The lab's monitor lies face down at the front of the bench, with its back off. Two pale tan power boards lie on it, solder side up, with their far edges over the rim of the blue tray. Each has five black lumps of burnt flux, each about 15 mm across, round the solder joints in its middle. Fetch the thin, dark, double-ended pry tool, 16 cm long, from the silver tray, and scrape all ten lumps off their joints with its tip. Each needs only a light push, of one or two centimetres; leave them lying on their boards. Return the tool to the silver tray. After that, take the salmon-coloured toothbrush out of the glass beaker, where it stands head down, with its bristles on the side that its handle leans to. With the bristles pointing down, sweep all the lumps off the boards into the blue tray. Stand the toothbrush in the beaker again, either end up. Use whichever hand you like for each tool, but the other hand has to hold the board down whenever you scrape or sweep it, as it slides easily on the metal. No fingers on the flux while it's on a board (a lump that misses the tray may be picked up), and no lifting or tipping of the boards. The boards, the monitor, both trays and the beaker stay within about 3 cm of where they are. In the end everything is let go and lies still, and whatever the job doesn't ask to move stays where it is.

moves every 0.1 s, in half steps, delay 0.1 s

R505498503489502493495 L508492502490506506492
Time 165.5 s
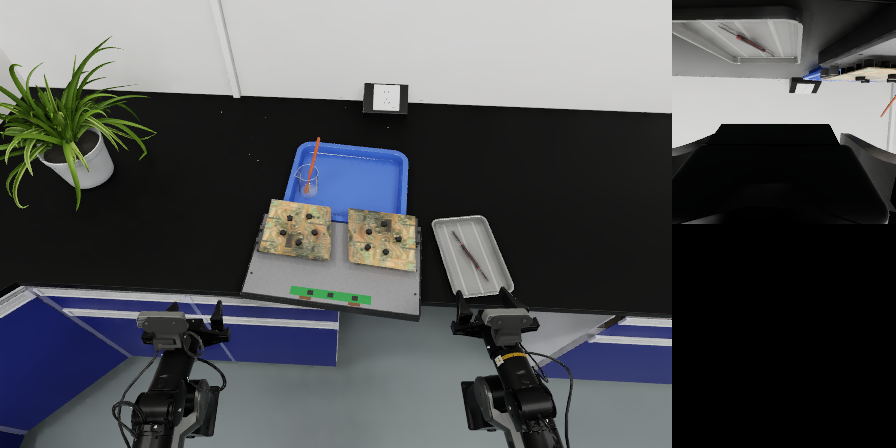C555 R577691334498523597400501498086 L424696331497539592400500497086

R510496509477504486495 L515486506478514513492
R515492516468504480491 L522474511473520518487
R518490521462504477493 L528456519473526518491
R518492527460502476490 L533452526475530519487
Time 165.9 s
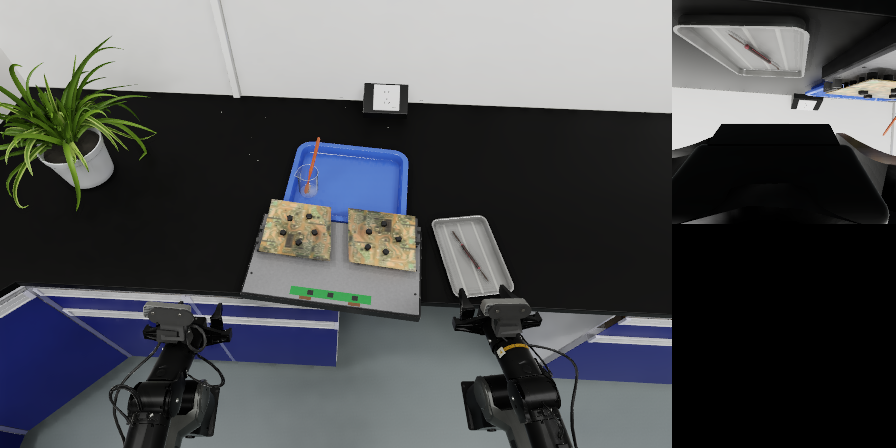C555 R578690335501535594400506499077 L426696332500552586400493505072

R519496531458500476493 L535454533474532516490
R520502536458496478491 L538458540474534514486
R521506540458494480493 L539462544474536512490
R518512545458490486490 L541466553477540509486
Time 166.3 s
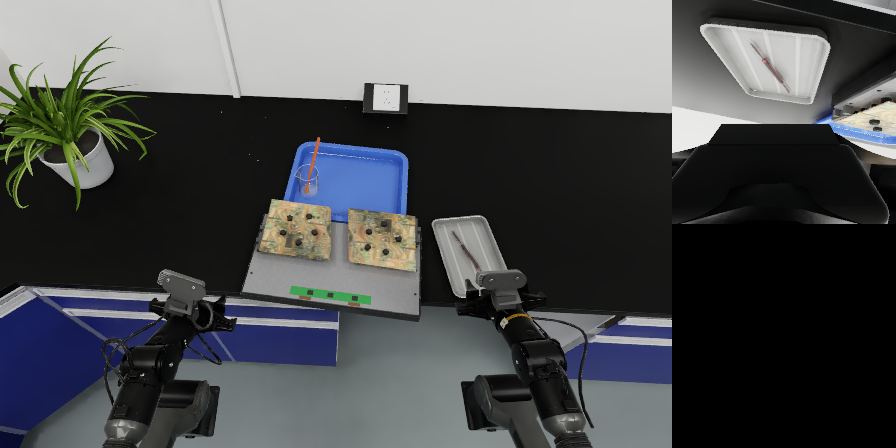C555 R581689340507556583402518496065 L431692338508566574404486523054

R517516549457488490493 L544468558480540508490
R518524554456486494489 L549474563481542504486
R520530554455484498492 L552476566481542502490
R521538557456482502489 L556482569484546498485
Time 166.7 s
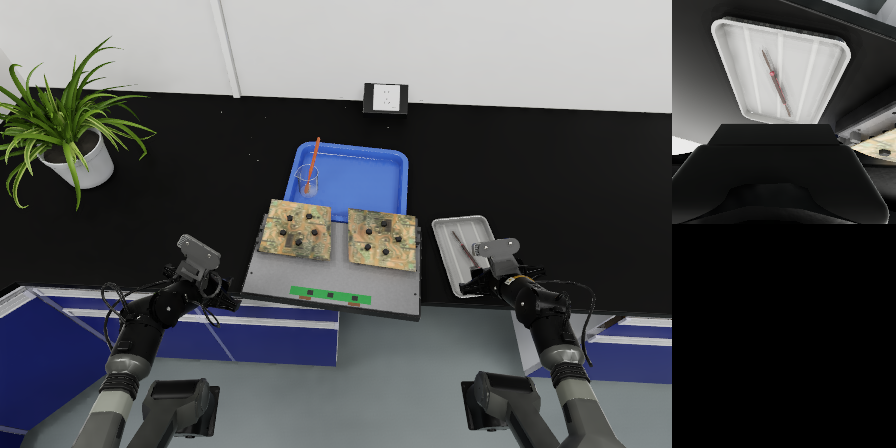C555 R585691349506574567404522485051 L437689348518577561412485545036

R522546555457480506492 L557486571485546494489
R513532534471486508500 L546484548491534494495
R510536527475486510492 L547486544494532490489
R510544527472484514492 L550490547493534488490
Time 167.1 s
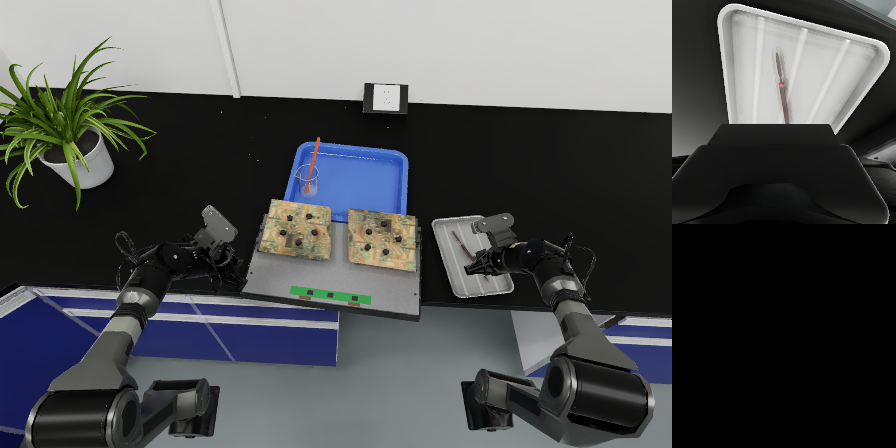C555 R589699360501586551405517473040 L443691360528582549424488564021

R509542525474484514500 L549488545495532486495
R501534515480486514500 L549490545495532485492
R495524503485490513500 L550492541498530483493
R493518496487492511500 L549490536498530483500
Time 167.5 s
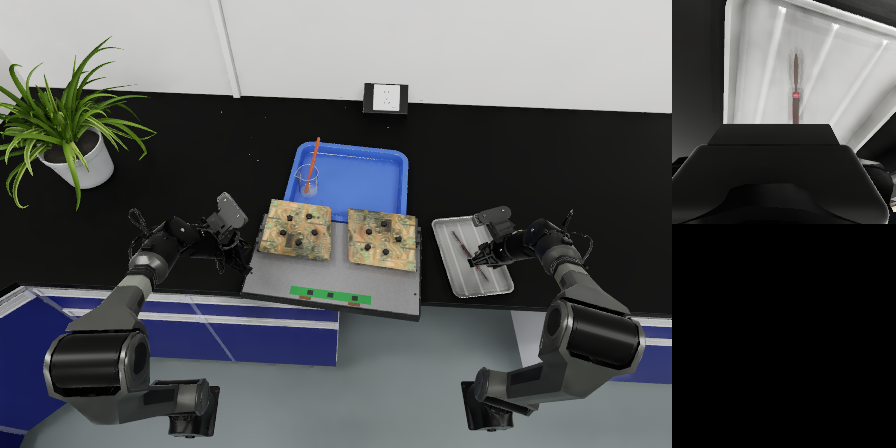C555 R593707367495591540407510466034 L448696370536584541434492575006

R490510491489492512500 L547482528500526484500
R487500487493494511500 L540472512500520484500
R483490484495496511500 L536472503500516484496
R482484481496496509500 L534474496502512484500
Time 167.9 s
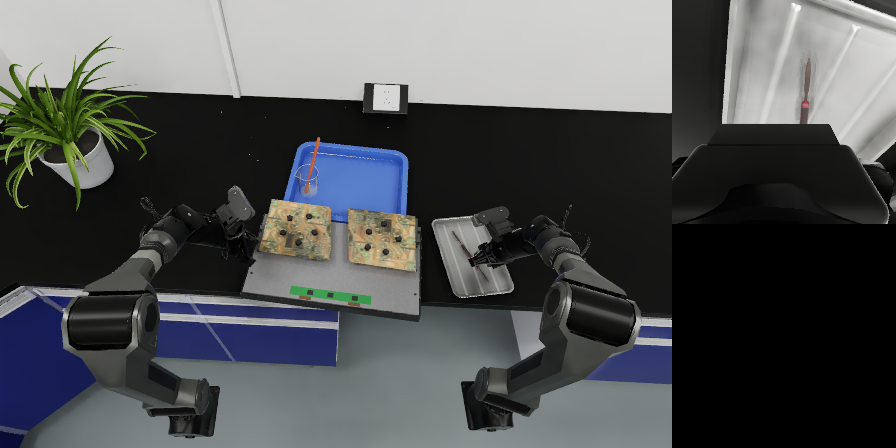C555 R595712369493593537407507463034 L451700377541584536441494581002

R482482481496498509500 L534474496502512484500
R482482479496498509500 L532474495502510484500
R480484479496498509500 L530474495502508484500
R484484482496498507500 L530472497502508484500
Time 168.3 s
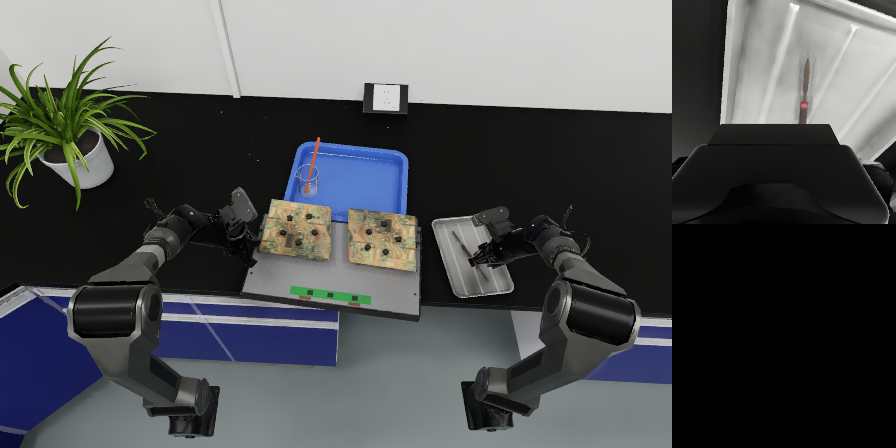C555 R594711368491593536407506463034 L452703377543584533444496583000

R487488487497498505500 L529472499504508484500
R492494490 L528468496503508486500
R497498495 L528462494503506486500
L527458492501506486500
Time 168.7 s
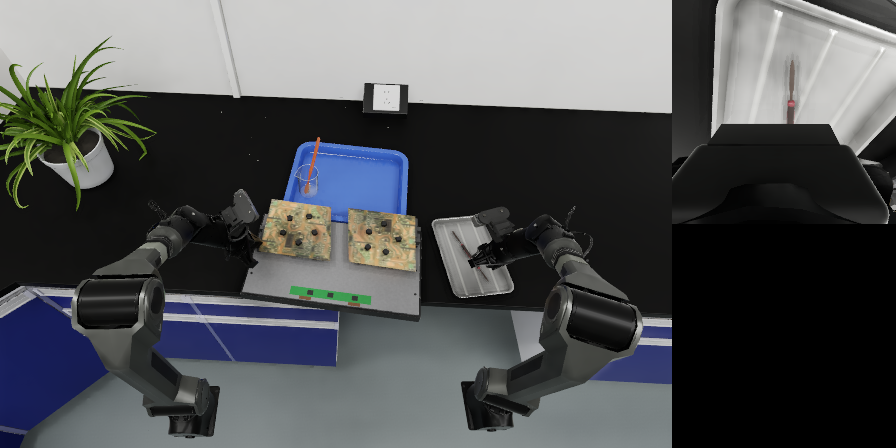C555 R593710367489593535408503462034 L452706378543584533445495583000

L527456490502506484500
L527454490502506484500
L529454490504506484500
L527458490503506486500
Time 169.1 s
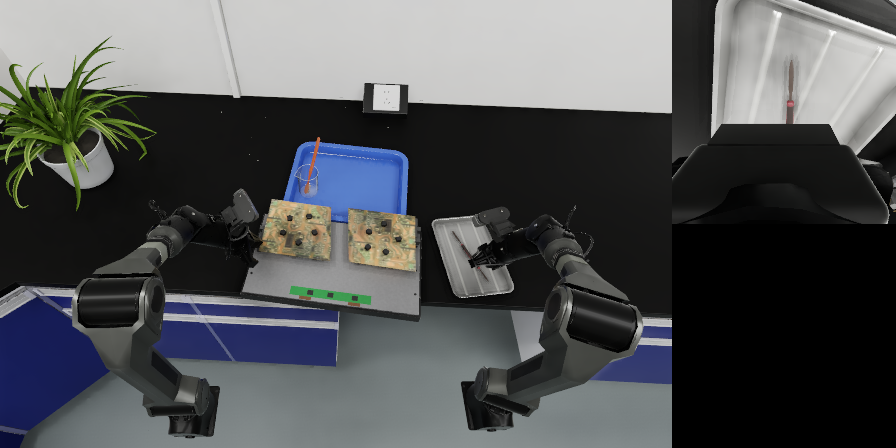C555 R593710366489593535407503462034 L452705379544583534444496583000

L521468489500506490500
L515482489497506493500
L508492492
L503498495
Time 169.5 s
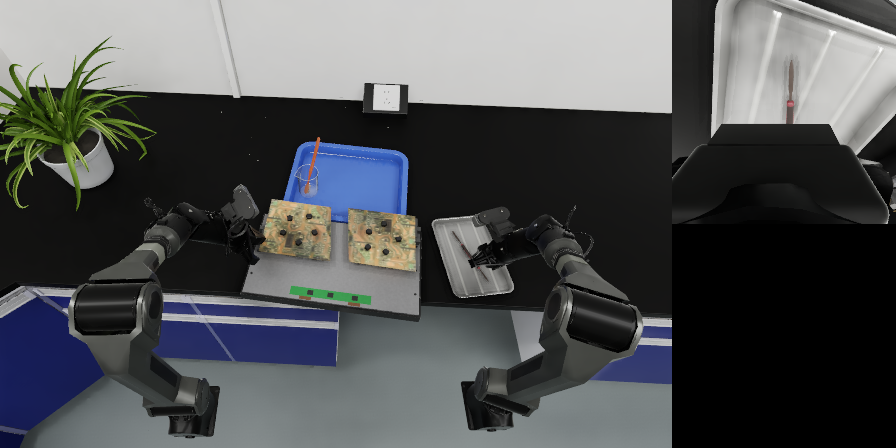C555 R593710366489593535407503462034 L455701378549581533446498584000

hold
hold
hold
R497516505 L507518504
R494532509 L517534508
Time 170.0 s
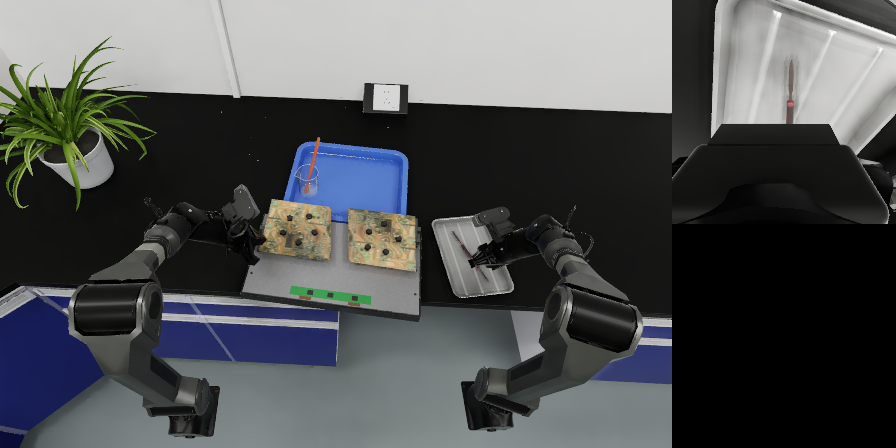C555 R593710366488593535407503462034 L456700378550581533447498585000

R491546512 L510542509
R493552513 L507548504
R492546506 L502544500
R495540503 L500540498
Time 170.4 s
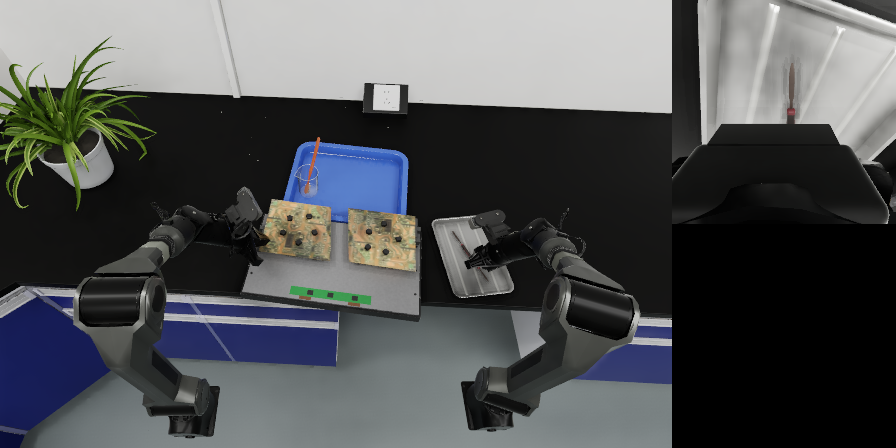C555 R592715368488593535407502463034 L457704379550580533446498584000

R498526501 L501532496
R498516500 L501524496
R496510499500498498466 L499524494
R497508497499498498466 L500524492495500505500
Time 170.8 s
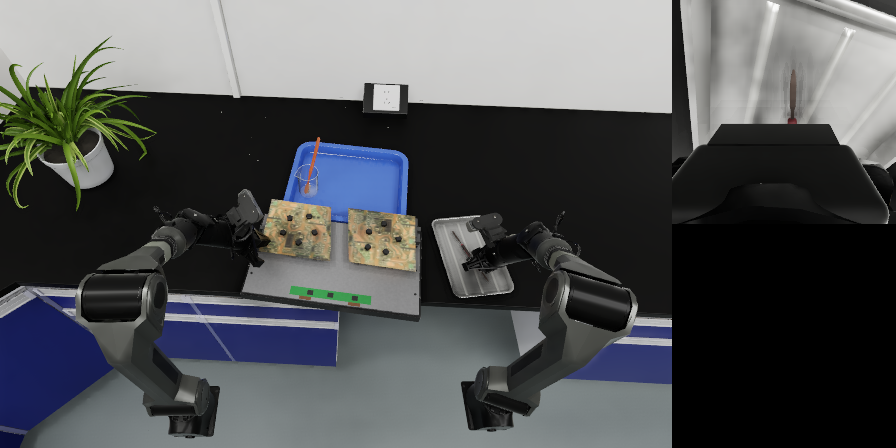C555 R592718369488593535407502463027 L457706380550579535446498584000

R499510498499498498480 L500524492495500505500
R501510496499498498495 L500524492495500505500
R499510496499498498495 L500522492495500503500
R499510496498498500495 L500520492
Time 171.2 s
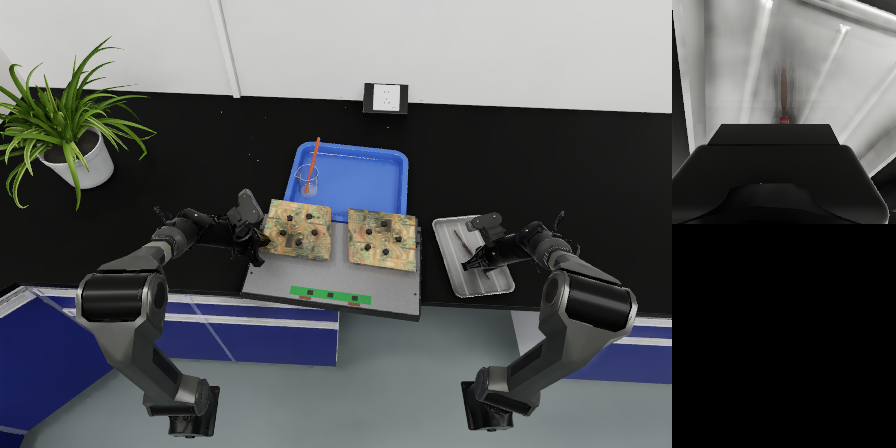C555 R592718369488593536407502463006 L457706380550579535446497584000

R499496494 L498520491495500503500
R499482494 L498522491495500503500
R497470493 L498520491
R497458493 L498520491495500503500
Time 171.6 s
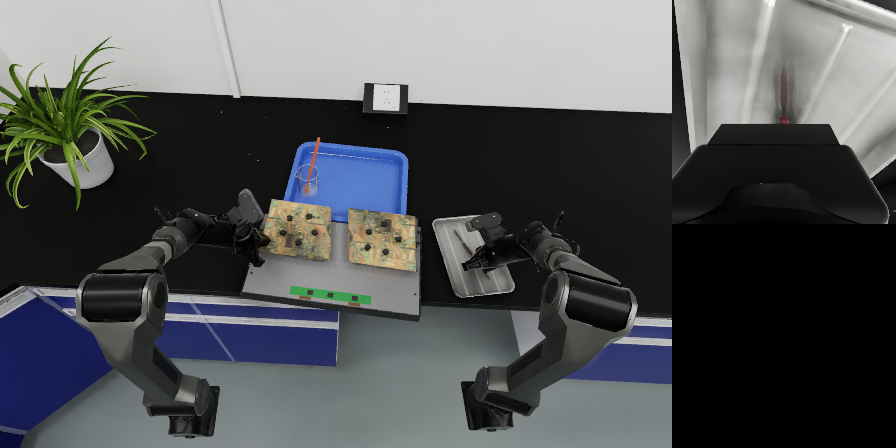C555 R592718369489593536407503462006 L457706380550579535446497584000

R498452500 L498520491495500503500
R499452506 L498520491495500503500
R499458506 L500520492495500503500
R499460504 L500520490493500503500
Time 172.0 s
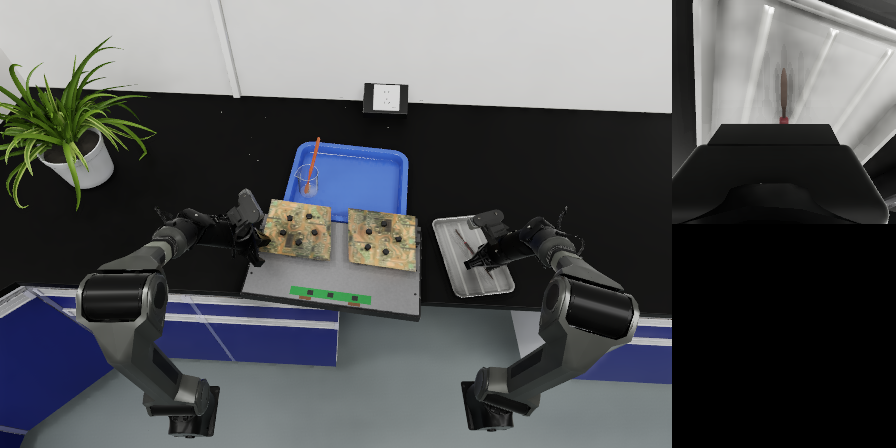C555 R592714368488593534408502461006 L457706380550579535446497584000

R497462503 L500520490493500503500
R499462504 L498520489495502503500
R499462506 L498520491
R499466506 L498520491
